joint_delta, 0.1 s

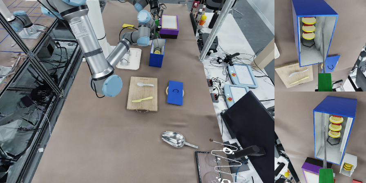R joints 44 -63 111 -52 115 168, 495 -88 340, 31 64 -71, -94 9 -33, 26. L joints -45 -124 -101 -137 -121 -169, 510 46 341, 23 -70 -67, 95 2 31, 26. Camera 419 -1121 994, -3 57 -82, 100 7 1

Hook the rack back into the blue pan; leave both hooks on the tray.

R502474509522513390474 L501516487497490607474
